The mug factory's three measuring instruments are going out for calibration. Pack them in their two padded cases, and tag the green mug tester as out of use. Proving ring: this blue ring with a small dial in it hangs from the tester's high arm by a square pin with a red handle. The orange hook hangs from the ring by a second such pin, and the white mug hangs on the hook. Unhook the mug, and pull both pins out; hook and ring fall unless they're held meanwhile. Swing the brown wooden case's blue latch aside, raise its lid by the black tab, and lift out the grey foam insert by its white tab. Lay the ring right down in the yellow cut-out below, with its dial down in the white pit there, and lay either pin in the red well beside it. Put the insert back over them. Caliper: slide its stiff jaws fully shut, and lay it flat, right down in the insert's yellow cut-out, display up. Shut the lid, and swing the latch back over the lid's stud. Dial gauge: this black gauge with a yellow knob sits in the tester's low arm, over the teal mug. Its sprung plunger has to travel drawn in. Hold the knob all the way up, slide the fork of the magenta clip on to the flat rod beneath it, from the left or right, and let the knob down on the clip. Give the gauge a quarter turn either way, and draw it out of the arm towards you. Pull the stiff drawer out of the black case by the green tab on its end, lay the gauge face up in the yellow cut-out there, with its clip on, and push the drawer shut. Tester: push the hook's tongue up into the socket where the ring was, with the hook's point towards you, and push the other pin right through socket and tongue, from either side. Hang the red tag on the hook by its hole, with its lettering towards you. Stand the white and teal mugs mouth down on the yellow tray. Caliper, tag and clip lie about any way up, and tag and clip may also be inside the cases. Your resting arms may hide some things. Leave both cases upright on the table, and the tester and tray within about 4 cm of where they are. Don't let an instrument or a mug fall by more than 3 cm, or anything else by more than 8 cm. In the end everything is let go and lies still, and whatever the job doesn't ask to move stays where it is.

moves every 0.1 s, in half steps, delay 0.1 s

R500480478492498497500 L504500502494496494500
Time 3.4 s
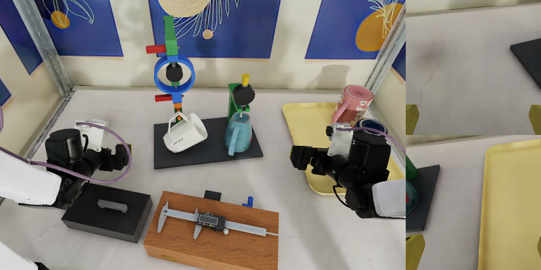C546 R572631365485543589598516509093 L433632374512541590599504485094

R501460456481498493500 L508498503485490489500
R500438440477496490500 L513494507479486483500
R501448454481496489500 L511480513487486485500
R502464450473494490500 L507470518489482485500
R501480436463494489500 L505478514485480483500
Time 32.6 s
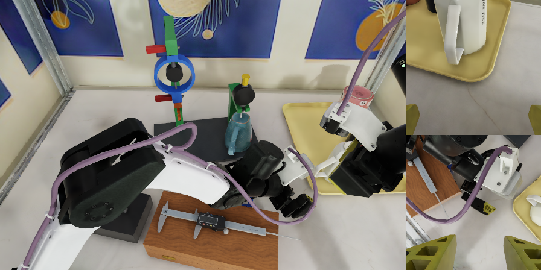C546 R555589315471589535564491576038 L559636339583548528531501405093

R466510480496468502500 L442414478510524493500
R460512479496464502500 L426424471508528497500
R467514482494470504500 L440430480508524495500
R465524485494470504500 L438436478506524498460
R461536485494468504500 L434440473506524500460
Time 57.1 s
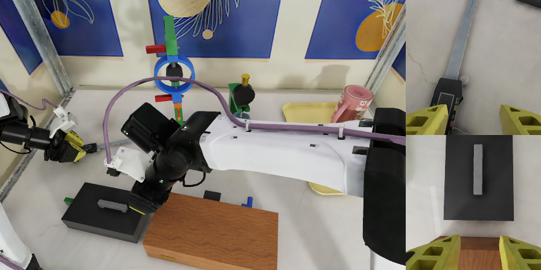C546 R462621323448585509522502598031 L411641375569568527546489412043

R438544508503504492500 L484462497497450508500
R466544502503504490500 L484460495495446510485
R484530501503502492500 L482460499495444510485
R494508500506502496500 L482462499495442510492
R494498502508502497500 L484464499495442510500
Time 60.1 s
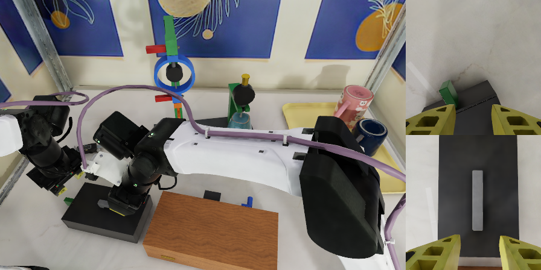C546 R453626324451587511523500597031 L417632339487597520556490582029

L486470469489438513500
L484472479495454514500
L481480487499468514500
L478490496503478514500
L478494502503484514500
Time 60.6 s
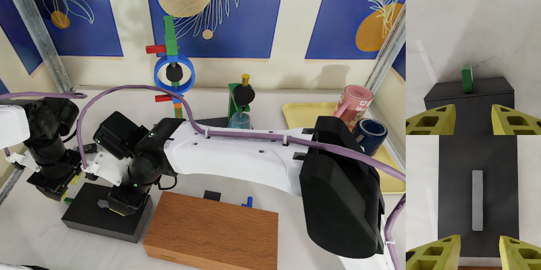C546 R453626324451587511523500597031 L417631334483598507530498595029

L478498502503488514500
L478502502503488514500
L476504500503490514500
L476506500503490514500
L476500504505492514500
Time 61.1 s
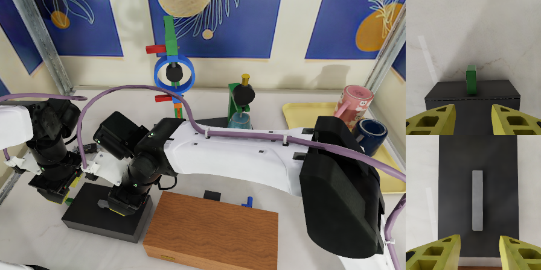C546 R453626324451587511523500597031 L417633333482598504526501597029

L479496510507494514500
L479492512509496513500
L479492510509496513500
L479492510509496513500
L479492510507496514500
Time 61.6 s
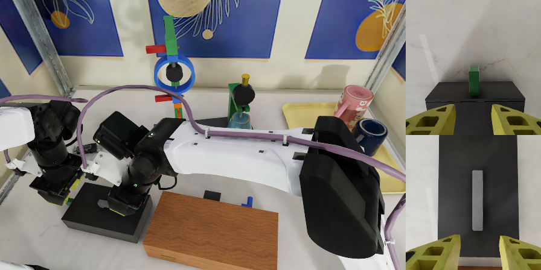C546 R453626324451587511523500597031 L417634332482598503525502597029

L481490509507498514500
L486490507507498510500
L492492505504500506500
L496494502
L500494502
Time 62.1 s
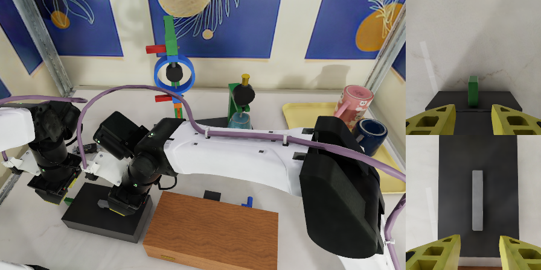C546 R453626324451587511523500597031 L414634333476597505523501597029

L500494502
L502496500
hold
hold
hold
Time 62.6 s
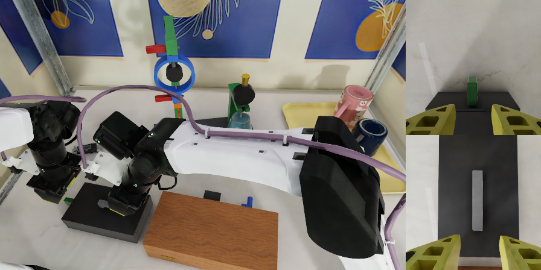C546 R453626324451587511523500597031 L414633333476597506523500597029

hold
R494510500 L498512504502500500500
R486520503 L495522508
R480528503 L493534509
R474528504 L490540507
R472520504502500506500 L488542507500500502500
R470510506505500510500 L490540505
